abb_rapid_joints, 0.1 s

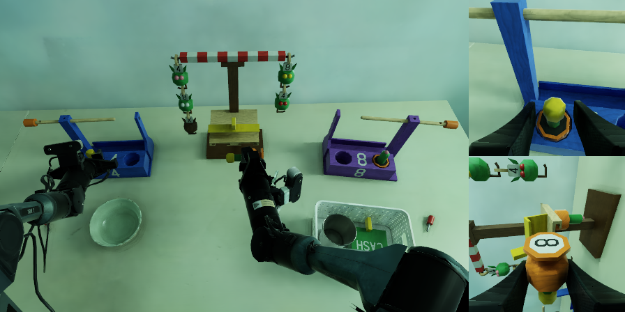R joints 51 108 -52 55 -50 59, 402 -34 183, 97 17 -19, -19 -3 -98, 40. L joints 10 114 -49 0 -31 -1, 482 385 90, 87 16 -47, 18 -98 1, 44. Camera 16 -12 766, 56 1 -83, 0 -100 -2
T_ROB_R: MoveAbsJ [51.5,108.3,-51.6,55.0,-50.2,58.7], vmax, fine, tool0;
T_ROB_R: g_MoveTo 39.8;
T_ROB_L: MoveAbsJ [10.5,113.6,-49.2,0.0,-31.0,-0.5], vmax, fine, tool0;
T_ROB_L: g_MoveTo 43.7;

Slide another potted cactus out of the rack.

T_ROB_R: MoveAbsJ [51.4,108.2,-51.3,54.7,-50.3,58.9], vmax, fine, tool0;
T_ROB_R: g_MoveTo 29.7;
T_ROB_L: g_MoveTo 44.1;
